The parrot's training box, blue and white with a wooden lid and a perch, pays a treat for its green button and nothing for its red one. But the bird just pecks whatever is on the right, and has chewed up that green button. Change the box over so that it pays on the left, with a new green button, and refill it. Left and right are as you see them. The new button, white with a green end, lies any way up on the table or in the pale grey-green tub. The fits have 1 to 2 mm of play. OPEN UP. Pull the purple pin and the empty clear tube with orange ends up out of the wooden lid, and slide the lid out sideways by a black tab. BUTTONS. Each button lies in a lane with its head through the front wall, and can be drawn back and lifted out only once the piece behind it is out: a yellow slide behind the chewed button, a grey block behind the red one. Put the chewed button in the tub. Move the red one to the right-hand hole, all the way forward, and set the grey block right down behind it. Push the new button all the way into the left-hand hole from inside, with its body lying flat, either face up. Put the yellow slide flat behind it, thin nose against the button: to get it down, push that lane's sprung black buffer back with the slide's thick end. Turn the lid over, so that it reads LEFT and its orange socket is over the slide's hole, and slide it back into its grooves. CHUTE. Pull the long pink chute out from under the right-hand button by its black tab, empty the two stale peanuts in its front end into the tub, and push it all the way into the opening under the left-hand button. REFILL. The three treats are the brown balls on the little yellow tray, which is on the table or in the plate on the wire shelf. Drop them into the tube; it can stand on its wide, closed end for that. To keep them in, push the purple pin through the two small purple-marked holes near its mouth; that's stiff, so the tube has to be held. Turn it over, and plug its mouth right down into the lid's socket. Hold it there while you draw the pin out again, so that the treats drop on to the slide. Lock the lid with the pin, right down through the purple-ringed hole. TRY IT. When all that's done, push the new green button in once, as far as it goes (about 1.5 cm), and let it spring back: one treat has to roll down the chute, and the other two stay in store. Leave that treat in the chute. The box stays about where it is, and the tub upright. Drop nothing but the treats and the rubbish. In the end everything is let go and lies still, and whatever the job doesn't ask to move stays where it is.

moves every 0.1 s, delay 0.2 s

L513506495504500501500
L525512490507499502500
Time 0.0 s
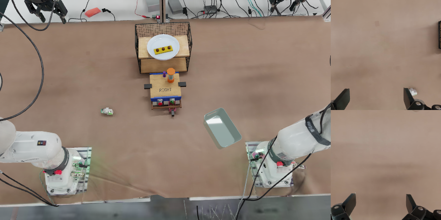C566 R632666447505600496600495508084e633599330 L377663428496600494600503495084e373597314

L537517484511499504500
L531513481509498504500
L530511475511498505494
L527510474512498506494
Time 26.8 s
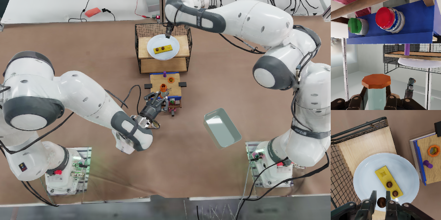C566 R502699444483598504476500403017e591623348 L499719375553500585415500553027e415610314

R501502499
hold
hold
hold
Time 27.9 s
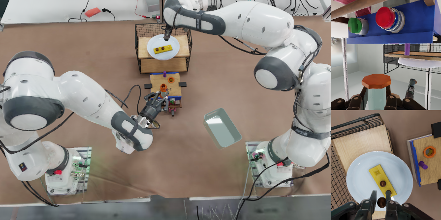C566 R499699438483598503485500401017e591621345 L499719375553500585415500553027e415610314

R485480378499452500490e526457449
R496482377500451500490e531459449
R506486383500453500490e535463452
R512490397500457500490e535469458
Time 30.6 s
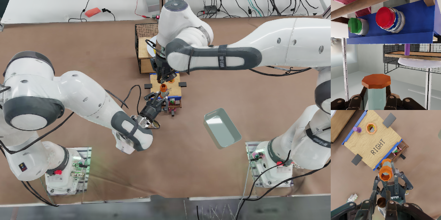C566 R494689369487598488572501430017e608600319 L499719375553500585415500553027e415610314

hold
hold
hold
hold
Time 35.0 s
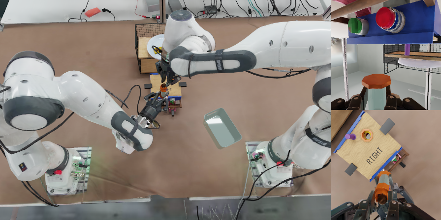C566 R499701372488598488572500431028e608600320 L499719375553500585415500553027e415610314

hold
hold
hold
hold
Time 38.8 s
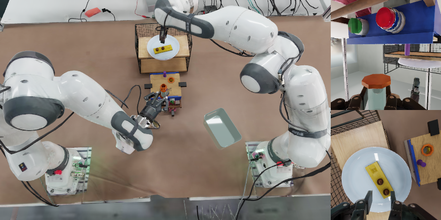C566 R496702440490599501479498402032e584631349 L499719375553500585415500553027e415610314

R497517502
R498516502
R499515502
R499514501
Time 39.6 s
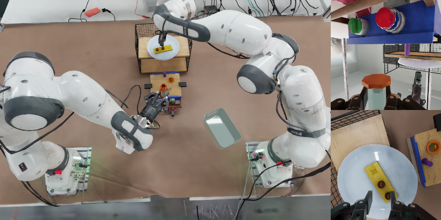C566 R494709442490599501477499403032e582634350 L499719375553500585415500553027e415610314

R500506499
R501505499
R501504499
R501504499
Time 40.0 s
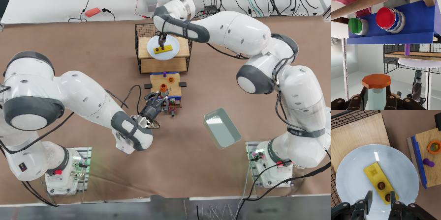C566 R494710442490599501477499403032e582634350 L499719375553500585415500553027e415610314

R500504499
R500503498
R499502498
hold
hold
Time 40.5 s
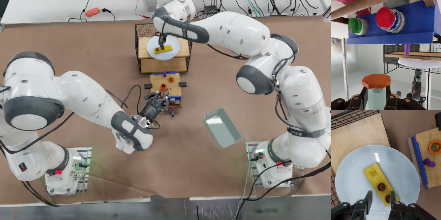C566 R495711442490600502476499403032e582634350 L499719375553500585415500553027e415610314

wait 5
R500502503
R499504505
R499505505
R499505505
R499505505
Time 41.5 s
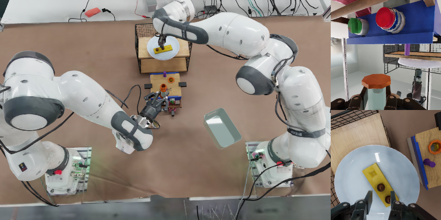C566 R495712442491600502475500403032e582634350 L499719375553500585415500553027e415610314

R498504505
R498503505
R498503505
R498508505
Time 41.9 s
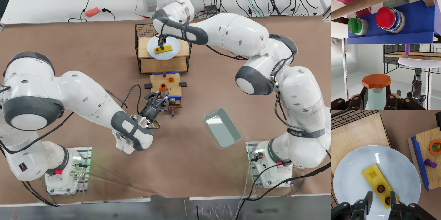C566 R495713442491600502475500403032e581635350 L499719375553500585415500553027e415610314

R498513505
R499515504
R499513504
R500511503
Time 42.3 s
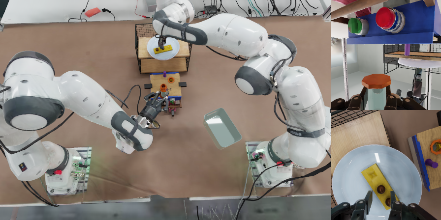C566 R494715442491600502475500403032e581635350 L499719375553500585415500553027e415610314

R500510502
R500510502
R500511502
R500511502
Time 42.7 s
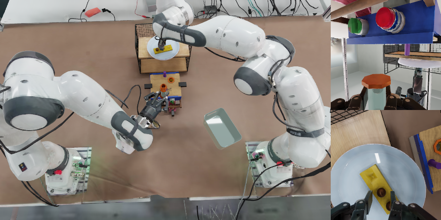C566 R494718442491600502475500403032e581637350 L499719375553500585415500553027e415610314

R499508501
R499505501
R499503501
R499502501
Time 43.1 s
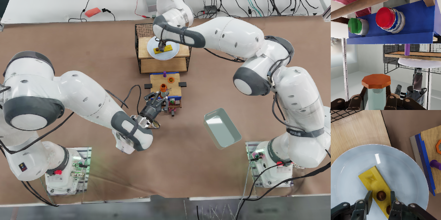C566 R495721443491600502475500403032e580637351 L499719375553500585415500553027e415610314

R499502501
hold
R499501501500498501468
R499501501500498501468
R499502501500499501469
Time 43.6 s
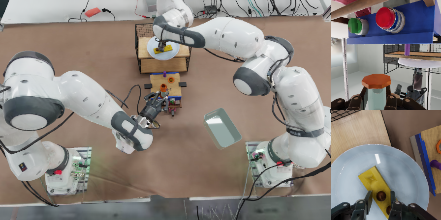C566 R494721443491600502475500403032e580637351 L499719375553500585415500553027e415610314

R501502500500499500483
R501502499500499500484
R501502499500499500484
R501502499
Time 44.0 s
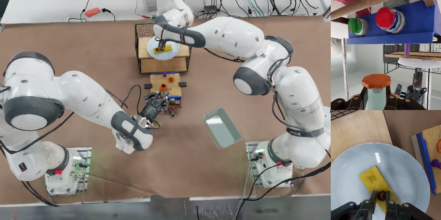C566 R494721443490599502476500403017e581637351 L499719375553500585415500553027e415610314

R501502499
R501502499
R501502499
R501502499
R501502499
R501502499
R501502499
R501502499
R501502499
R501502499
R501502499
R501502499
R501502499
R501502499
R501502499
R501502499
R501478499
R501455499
R501432496
R502414493
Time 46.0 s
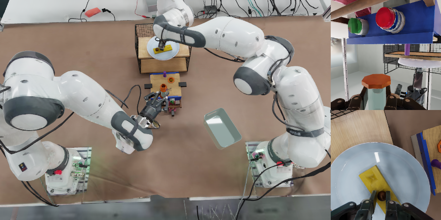C566 R494720443489599502477500403017e581637351 L499719375553500585415500553027e415610314

R504428493
R505428492
R506430491500502498490
R505426483500502497490
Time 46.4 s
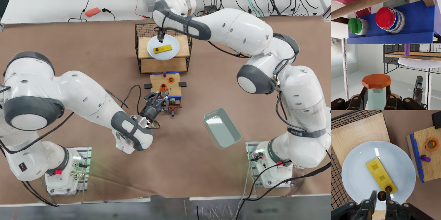C566 R493702442488599502478499402017e583633350 L499719375553500585415500553027e415610314

R504422476500503497490
R504428460501503497490
R504437446501503497490
R506454439501503496490
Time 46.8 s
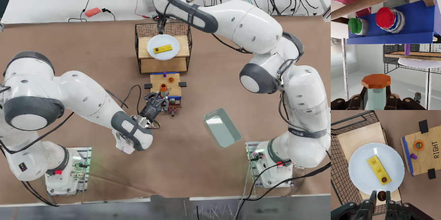C566 R493683437487599501479498402017e584630348 L499719375553500585415500553027e415610314

R511469436500503496490
R515479439500503496490
R516486457500503497490
R517490459501503497490
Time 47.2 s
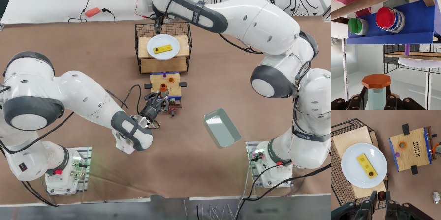C566 R491671422487599501479499402017e587620340 L499719375553500585415500553027e415610314

R515492459501504498490e522469464
R513492453502504498490e524469462
R512491461502504498490
R512491459501503499490
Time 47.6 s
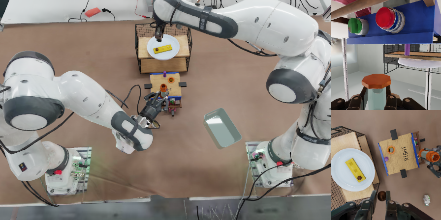C566 R492670410489599501479498402017e592612331 L499719375553500585415500553027e415610314

R514492459501503499490
R515493457502504499490
R514493466502504499490
R513496463502503500490
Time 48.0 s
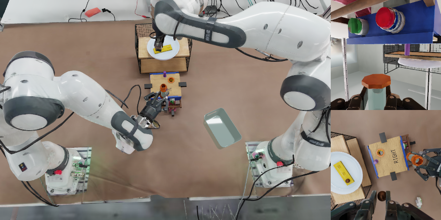C566 R492671397489599500479498402017e596607324 L499719375553500585415500553027e415610314

R512499461502503500490
R512502457502503500490
R511499466502503499490
R511507471502503500490
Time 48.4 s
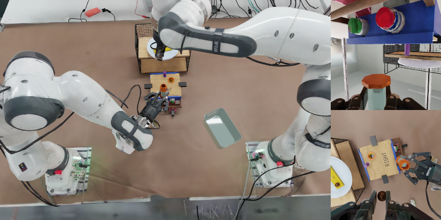C566 R493673386490599500479498402017e602603320 L499719375553500585415500553027e415610314

R511515476502503500490
R511524477502504500490
R511531481502504499490
R508532484501504500490
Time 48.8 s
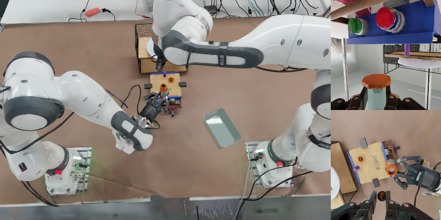C566 R494679376490599500480498402017e606600316 L499719375553500585415500553027e415610314

R505529486500504501490
R503516493500504502490
R502510498499504502490
R501506501499504502490
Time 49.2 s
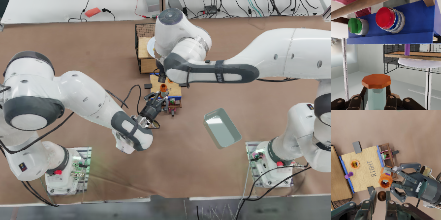C566 R496691371491600503480501402017e606600312 L499719375553500585415500553027e415610314

R499505501499504502490
R498503501500503502490
R497502502500503501490
R496501502
